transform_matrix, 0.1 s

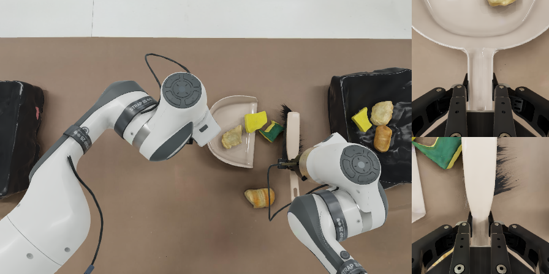R 504 -264 58, 2 -1 -100, -9 -100 1, 24. L 628 42 64, -2 -2 -100, -100 10 2, 30. Camera 496 25 856, 12 -4 -99, -1 -100 3
right matrix: 0.996 -0.086 0.023 0.504 -0.085 -0.996 -0.015 -0.264 0.024 0.013 -1.000 0.058; gripper: 0.024
left matrix: -0.096 -0.995 -0.018 0.628 -0.995 0.096 -0.023 0.042 0.025 0.015 -1.000 0.064; gripper: 0.030

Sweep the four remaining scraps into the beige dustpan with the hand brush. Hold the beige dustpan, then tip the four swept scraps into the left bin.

right matrix: 0.995 -0.096 -0.004 0.516 -0.096 -0.995 -0.002 -0.212 -0.004 0.003 -1.000 0.052; gripper: 0.000
left matrix: -0.097 -0.995 -0.011 0.630 -0.995 0.097 -0.015 0.027 0.016 0.009 -1.000 0.063; gripper: 0.000
